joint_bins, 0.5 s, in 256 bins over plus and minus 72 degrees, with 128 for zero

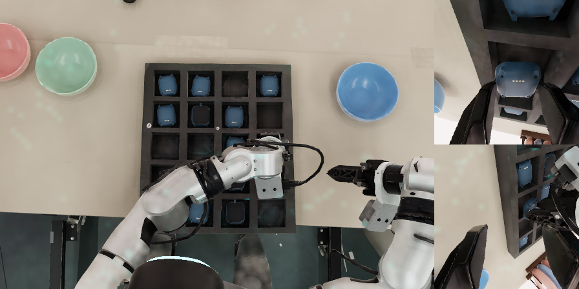R joints -96 -86 87 33 -107 -82 -74, 250 -260 137, 14 58 -81, 5 81 59, 48. L joints -91 -8 -57 52 54 -23 -69, 323 -135 57, 40 -12 -91, -6 99 -16, 37. Camera 102 -36 987, 22 1 -97, 6 -100 0

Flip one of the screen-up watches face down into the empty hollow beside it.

128 128 128 128 128 128 128 150 131 127 126 131 130 128 133 78
